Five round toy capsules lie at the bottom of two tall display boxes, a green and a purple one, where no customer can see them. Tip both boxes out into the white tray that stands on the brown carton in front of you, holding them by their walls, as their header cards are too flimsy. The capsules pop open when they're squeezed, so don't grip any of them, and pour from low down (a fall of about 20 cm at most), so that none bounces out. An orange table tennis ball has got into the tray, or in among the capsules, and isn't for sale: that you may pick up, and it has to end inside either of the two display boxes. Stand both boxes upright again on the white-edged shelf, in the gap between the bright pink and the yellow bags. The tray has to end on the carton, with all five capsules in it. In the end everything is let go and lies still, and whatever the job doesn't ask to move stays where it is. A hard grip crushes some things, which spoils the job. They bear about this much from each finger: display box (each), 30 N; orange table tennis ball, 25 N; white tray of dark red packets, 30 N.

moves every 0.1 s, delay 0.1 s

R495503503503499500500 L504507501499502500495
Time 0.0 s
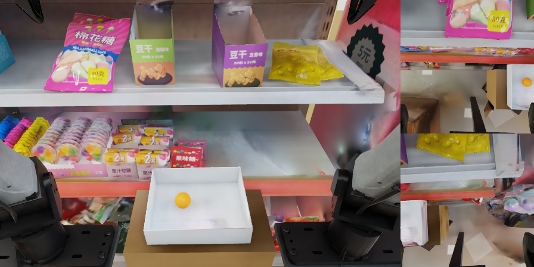C537 R572529361501587548600498501098 L427529356496588548600501507098

R491506505505499500500 L509513502499503500495
R483511509510498501500 L516524504498505501490
R478513510513498502500 L521529503499506501490
R477514509512499503500 L520529501499505501490
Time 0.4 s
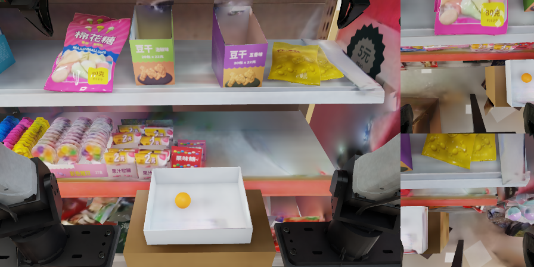C537 R569532364499583555600497505098 L431535357499589545600501501088

R478515509512500503500 L519530501499504502490
R479516510512500503500 L520531502499504502490
R479518509513500503500 L521533502499504502490
R487513506509502503500 L513523501499502501490
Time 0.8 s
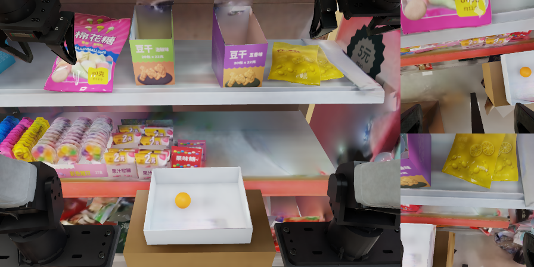C537 R560537368493573568599498511098 L439547358502590544600502491073

R488513505508502503500 L513523501499502501490
R485512509511501503500 L516525502500503501490
R481517509513500503500 L521532501499505501492
R488513505509501502500 L514523500
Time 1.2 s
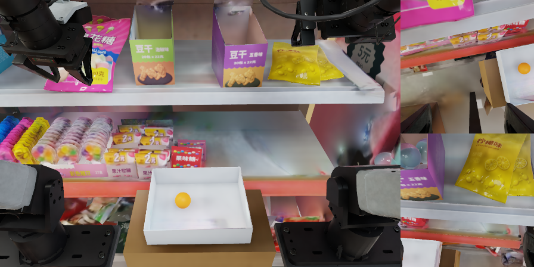C537 R553541370489562577599499515098 L445556359504591542599503485058

R490513505509502502500 L514523500500502502500
R487512508512501502500 L517525502501503502500
R483517507513500503500 L521532501500504502500
R490513504508502502500 L513523500
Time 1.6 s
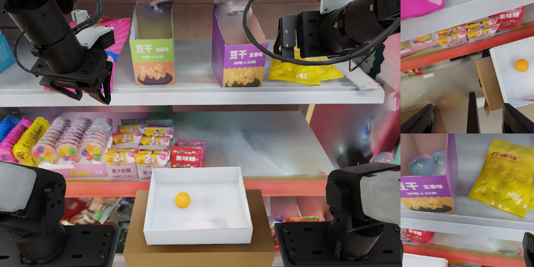C537 R546546373484551585598500519098 L452566359505591540597504478056

R491513503509502502500 L513524499499502501500
R487511505512502503500 L517527501500503502500
R484516504514500503500 L521534499499505502500
R491513503509502502500 L514524498499502502500
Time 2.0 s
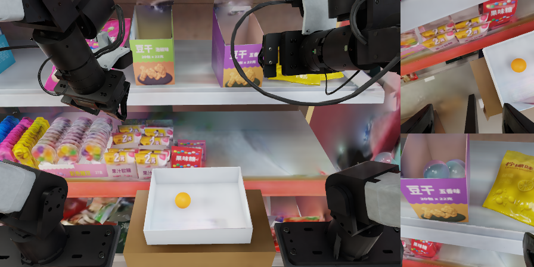C537 R540550375479539590598500522098 L458574359507591541596505472056

R493513502509502501500 L513526497498502502500
R489510502512501502500 L517529499500503502500
R485515501513500503500 L521534497500505502500
R492514500508502501500 L513526496499503502500
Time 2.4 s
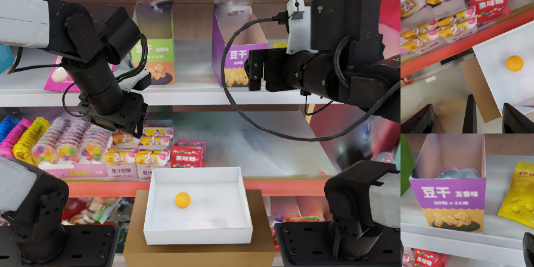C537 R534554376476525594597501525098 L464585359508592538594506465056

R495514504507503500500 L513525496499502502500
R494511509509502500500 L517527497500503502500
R492517511508501499500 L521534494499505502500
R494518507504500497500 L512526494499503502500
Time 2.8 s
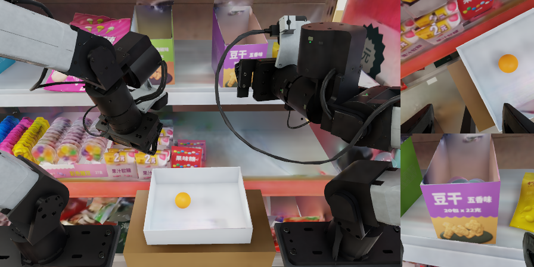C537 R530556378475512596597504525098 L471594358509592537591507459056

R497515506502500496500 L512525494499503502500
R498507506503500497500 L516527495501504502500
R498506508503500498500 L520534492500505503500
R498507505 L511526492499503503500
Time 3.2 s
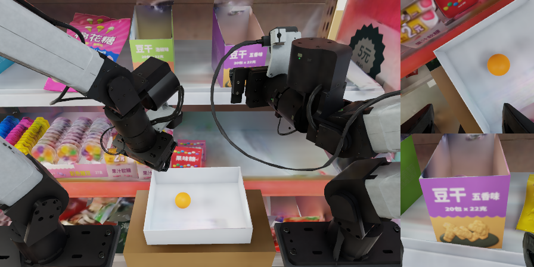C537 R528559381475508596597502525098 L477604356511593536588508453056

R500507503 L509523493500502503500
R501503501 L510520495501502501500
L511521494500502502500
L507519494500502502500
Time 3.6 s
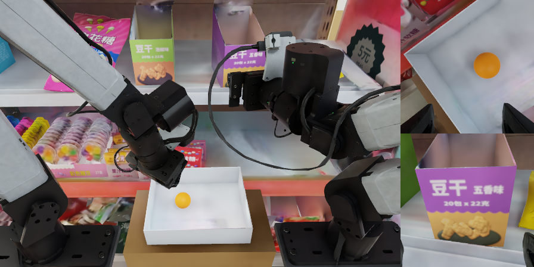C537 R528562382475510596597500525098 L482612354511593535585509449056

L507515496
L504511497501501501500
L503509498
L503508498501501501500
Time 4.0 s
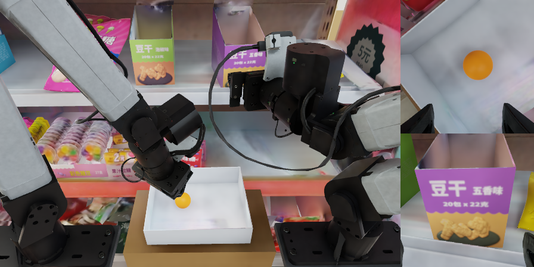C537 R528561382475509596597500525098 L484617352511593534584510446056

L503508498
L503509498
L503508498501501501500
L502507498
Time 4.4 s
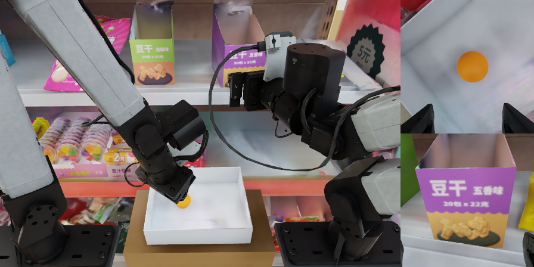C537 R528561382475509596597499525098 L486619351512593534583510445056

L501504499
L500502500
hold
hold
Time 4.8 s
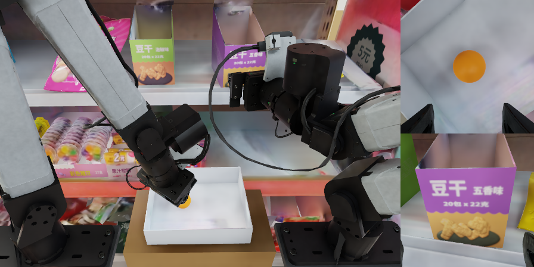C537 R528561382475509596597499525098 L486620351512593534582510444056

R499501515 L501506504
R498502529 L503511506
R495506532498498499500 L501512505
R490498527500496499500 L503519509500499502500
R488486523503496501500 L507524514
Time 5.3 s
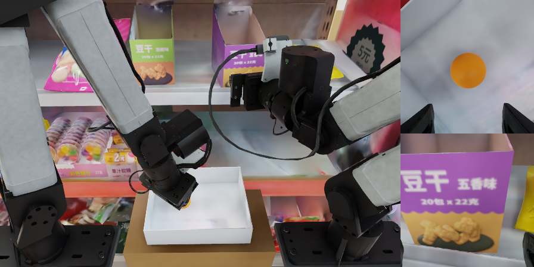C537 R529566389477511597597499523098 L487624352511593535583511445056

R489487517503497501500 L506520513
R489488511502498501500 L508516516
R488488507502498501500 L511513518503500498500
R488487507503499501500 L509513517
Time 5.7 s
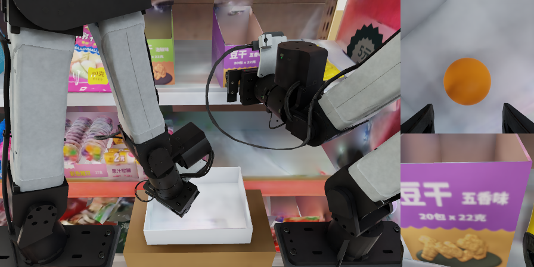C537 R528565393475511596597499525098 L488632353510594534583511446056

R489490506 L506511514
R488490505 L507509514
R490488505 L507505513
R492487507503500502500 L506501511501501499495
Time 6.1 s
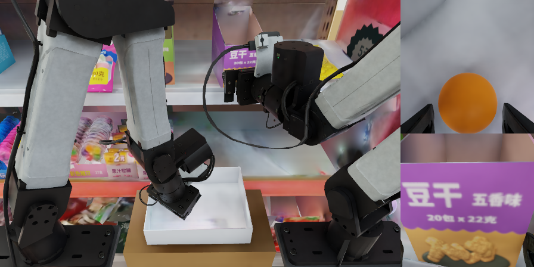C537 R526565393474511596596499526098 L488637355509593534583512446056

R494487508503501502500 L506498510501501499495
R493488510 L507498509502501499490
R493488512 L507498509501501499490
R493488514 L506498508501501499490
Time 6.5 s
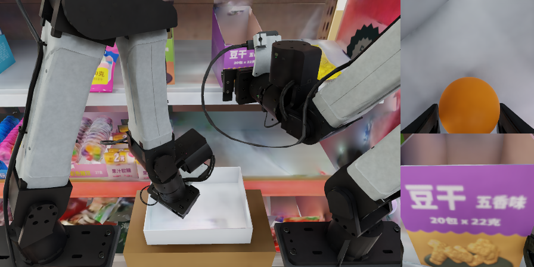C537 R525565394474511596597499526098 L488637356509593535583512446046

R493488515 L505498507501501499493
R493488515 L502500502
R494488512
R496488509
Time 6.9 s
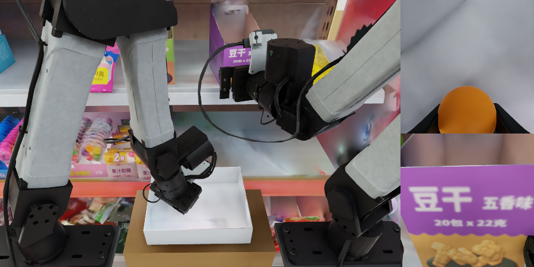C537 R524565396474511596597499526098 L490637358510593536583512445039

R495488507
R495488507
R495488507
R495488507
R496491506
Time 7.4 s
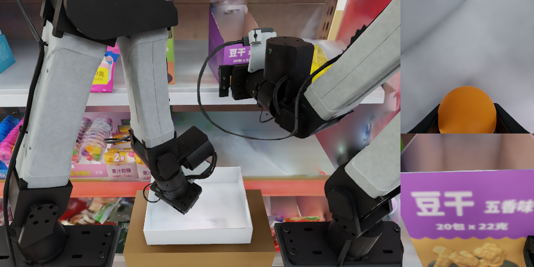C537 R523564397474510596597499526098 L490637358510593536583512445039

R498495503
R499498501
hold
hold
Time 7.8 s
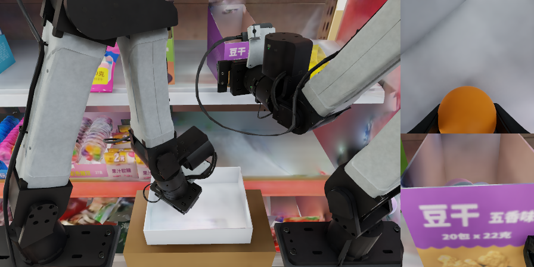C537 R523562398474508596597500526098 L490637358510593536583512445039

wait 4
R501500501499507500500
R501500501499515500500
R505501503499514500500
R512505505498511500500
R516506505498508500500
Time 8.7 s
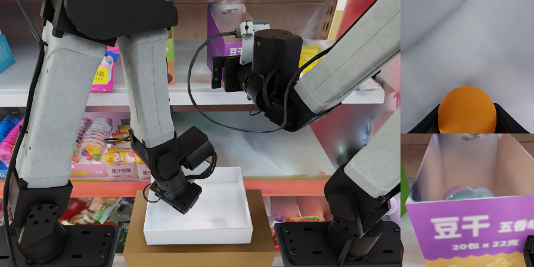C537 R522561399482507598598499518098 L490637358510593536583512445039

R514505504498504500500
R513505503498503500500
R510505502
R506504501
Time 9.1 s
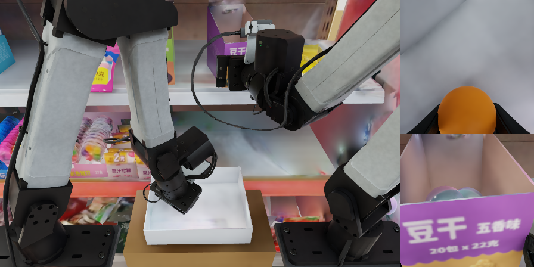C537 R525561400487507599599499514098 L490637358510593536583512445039

R504505500
R502505503
R501505505
R500505508
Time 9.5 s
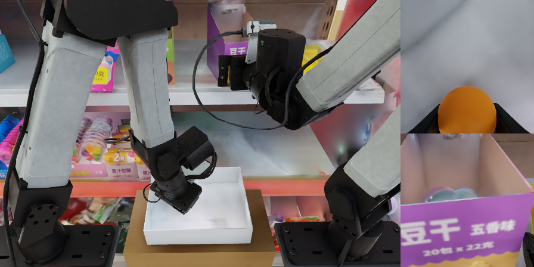C537 R526561401487508599599499513098 L490637358510593536583512445039

R500504509
R500503509
R501502506
R501502503
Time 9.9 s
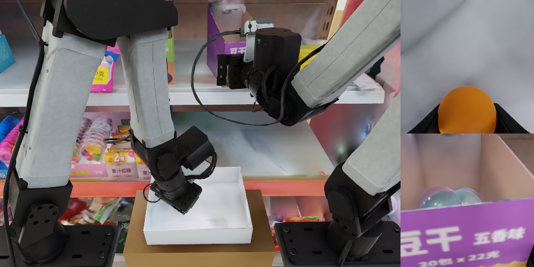C537 R525562403487509599599499513098 L490637358510593536583512445039

R501502501
R502502501
R502502501
R501502501
R501502501
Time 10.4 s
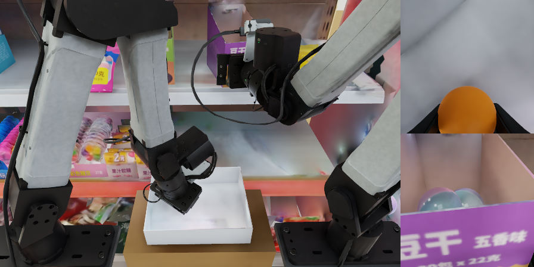C537 R525562404487509599599499514098 L490637358510593536583512445039

R502502500
R501501500
hold
R499501508500495500500 L499493499
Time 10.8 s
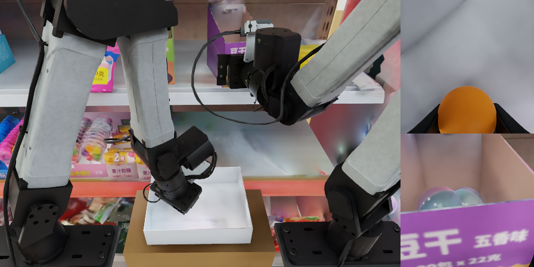C537 R525562404486509599599499514098 L490637358510593536583512445039

R496502516500490500500 L499487498
R492502522500488500500 L498473495
R487501522500486499500 L500459494
R486500514500489499500 L502465495502500496500
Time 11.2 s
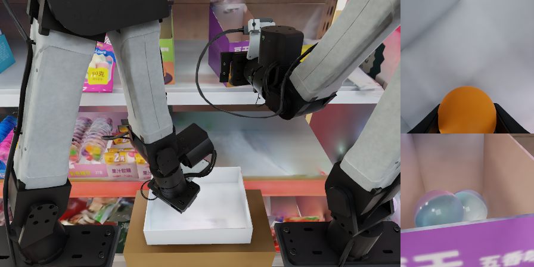C537 R526563410481509598598501519098 L488633357508594534583513445039

R488499505500492499500 L499467493499499494500
R491499500501494498500 L492468486493499494500
R494500500501496498495 L491463485489498489500
R494500500500497498495 L494463490488496483500
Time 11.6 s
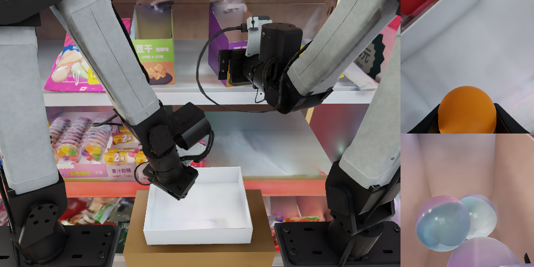C537 R524563413475509596597502525097 L487621355511594532584508446039

R494495498500497498490 L494467488485496481500
R495490497500497498490 L494469484483498480500
R498480487499498497495 L496469482483500479500
R499471476499497497495 L499466484484501477500
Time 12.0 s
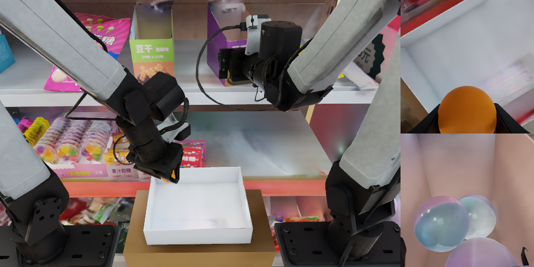C537 R524562413474511596597501526094 L483610353524595519589486456039

R502468466500498496495 L502467486486501478500
R502468460501497496505 L506466490490502479500
R504474456500498496500 L508466493492502480500
R508483454498498495500 L507467494493502480500
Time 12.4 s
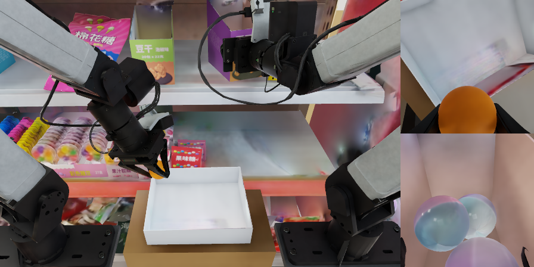C537 R524554403471518594596499529094 L479603349540592504587464467039

R511489455498499494500 L505468495494502481500
R512491456498499494500 L505468495495502481500
R510493469500500496500 L506473497498503485500
R511495470499499495500 L506473498498502485500
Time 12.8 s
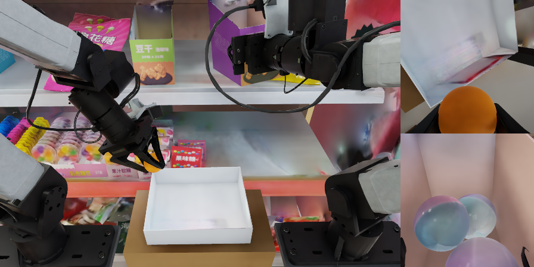C537 R527550388469524592594495534094 L478596347553585497582448475039

R513499466497499493500 L504471496497501485500
R514494460497498493500 L502469496496500483500
R510484472502498496500 L504474499499502486500
R511482474502497495500 L505473499500502485500
